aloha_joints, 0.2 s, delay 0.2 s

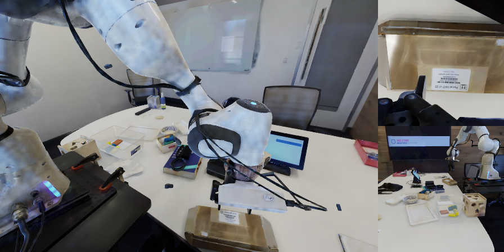R joints -65 40 0 -107 1 147 -88, 274 -569 183, 0 0 -100, -36 93 0, 85. Camera -49 -613 633, 76 47 -46, 51 -86 -2
[-1.127, 0.692, 0.004, -1.867, 0.017, 2.563, -1.535, 0.96]

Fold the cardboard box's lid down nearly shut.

[-1.129, 0.697, 0.008, -1.865, 0.008, 2.566, -1.529, 0.96]
